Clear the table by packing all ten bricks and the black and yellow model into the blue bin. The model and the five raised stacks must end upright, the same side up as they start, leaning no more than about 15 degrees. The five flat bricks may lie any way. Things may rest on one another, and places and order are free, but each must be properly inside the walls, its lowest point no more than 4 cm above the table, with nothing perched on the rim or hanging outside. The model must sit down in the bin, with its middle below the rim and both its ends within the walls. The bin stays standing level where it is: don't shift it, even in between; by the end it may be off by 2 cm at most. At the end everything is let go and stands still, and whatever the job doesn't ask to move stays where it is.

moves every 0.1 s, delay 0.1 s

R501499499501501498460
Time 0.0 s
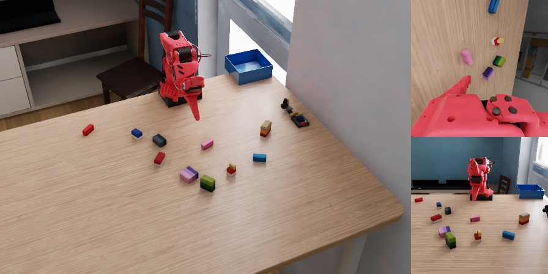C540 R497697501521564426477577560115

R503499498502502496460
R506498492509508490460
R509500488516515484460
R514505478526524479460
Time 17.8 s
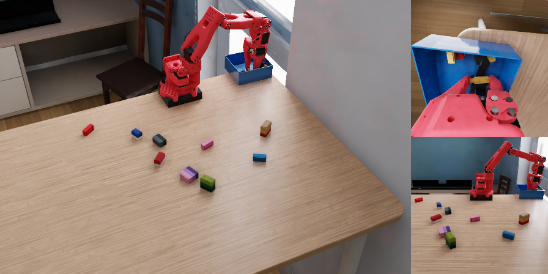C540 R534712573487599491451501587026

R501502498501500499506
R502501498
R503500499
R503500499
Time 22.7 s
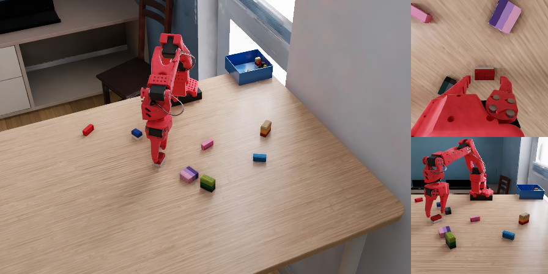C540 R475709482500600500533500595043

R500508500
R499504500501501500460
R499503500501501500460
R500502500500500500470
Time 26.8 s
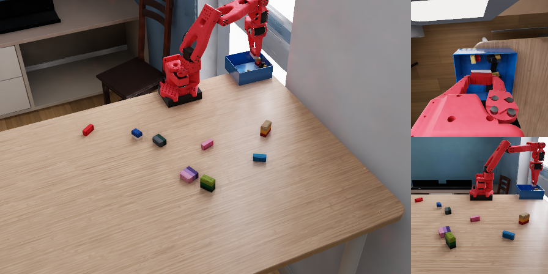C540 R537699581501600500465500594031

hold
R500505501500498499490
R500510502501496499490
R499518501501497499490
R500524500500498500490
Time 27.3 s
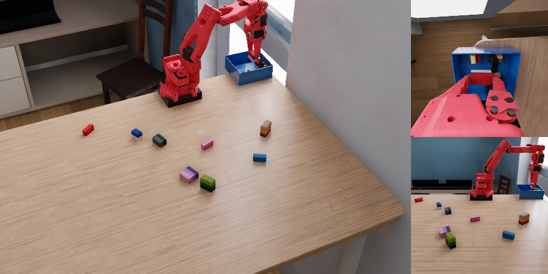C540 R536703581499600499464500593031

R499522500500499500506
R500519501
R500514500500499500508
R500510499
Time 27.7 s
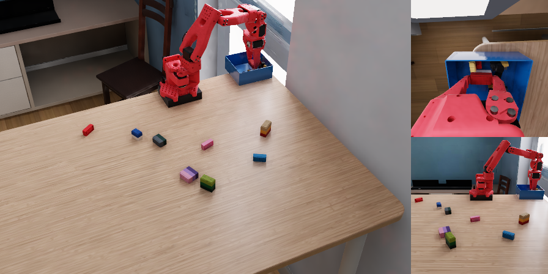C540 R536710581500600500463500593031

R500505500500499499514
R500503500500500500506
R500502500
hold
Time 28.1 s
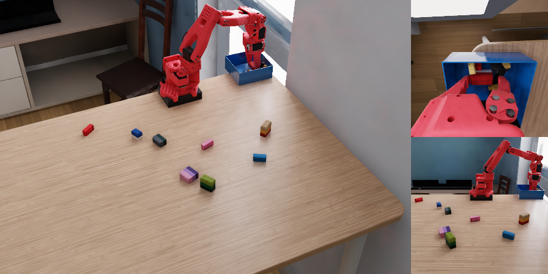C540 R536711581500600499463500593039

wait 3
R501492502501500498500
R501483502501501498500
R502472499501502499500
R503463497501503499500
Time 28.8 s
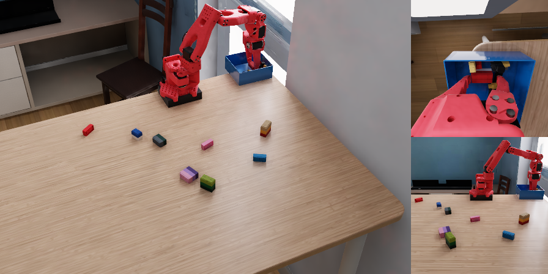C540 R536709581500600499463500593038

R505473486501507499500
R507487476501511499500
R507496453500522501500
R506498437500530500500
